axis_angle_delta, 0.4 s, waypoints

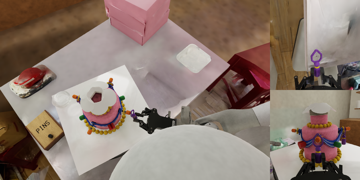R 263 -56 264, 62 77 14, 78 -62 -1, 14. L 139 301 47, 1 -30 -95, 32 -90 29, 14. Camera 108 37 897, 37 -19 -91, -47 -89 0

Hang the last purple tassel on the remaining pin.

right position: 1.1 1.1 0.0; rotation: -0.33 -0.93 0.18 0.1; gripper: 0.0
left position: 2.8 0.0 5.9; rotation: -0.37 -0.80 -0.47 18.9; gripper: 0.0
